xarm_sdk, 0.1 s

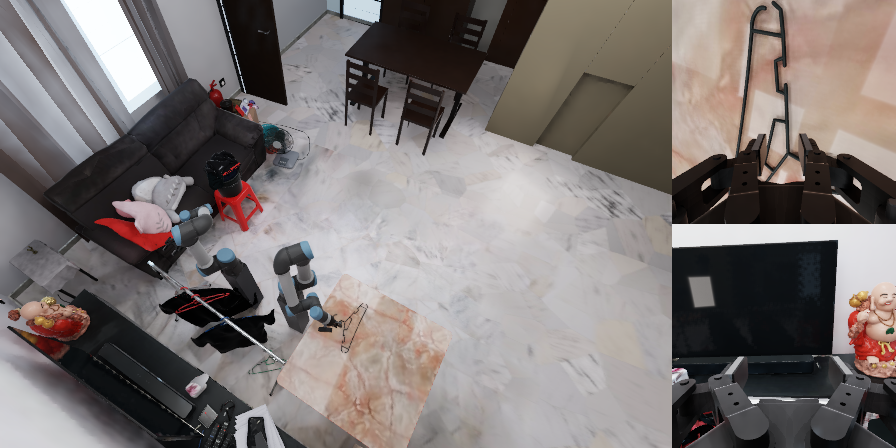R 156 -623 982, 100 -3 -6, -3 -100 -4, 72. L 59 668 819, -17 46 -87, 22 -84 -49, 30. Camera 608 923 3115, -47 -23 -85, -44 90 0
right.set_servo_cartesian([156.5, -622.7, 981.8, -150.4, -85.8, -31.1])
right.set_gripper_position(723)
left.set_servo_cartesian([59.4, 668.1, 818.5, -150.6, 2.2, 16.2])
left.set_gripper_position(302)

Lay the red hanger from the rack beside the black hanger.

right.set_servo_cartesian([152.6, -620.7, 983.7, -137.3, -85.7, -45.3])
right.set_gripper_position(724)
left.set_servo_cartesian([59.3, 668.1, 818.4, -150.6, 2.1, 16.2])
